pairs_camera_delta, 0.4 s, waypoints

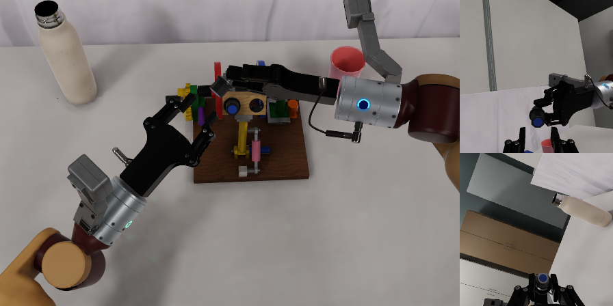R 6 -103 662, -97 -18 14, 12 16 98, 19. L -40 -58 661, 65 -76 5, 75 63 -20, 33. Camera 774, 0 -51 -86

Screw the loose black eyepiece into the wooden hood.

R: position x=-2 y=+1 z=+0 rotation rx=+0.0 ry=-0.1 rz=-0.3 grip=-19 | L: position x=+20 y=-23 z=+0 rotation rx=+0.0 ry=+0.5 rz=+0.2 grip=-1
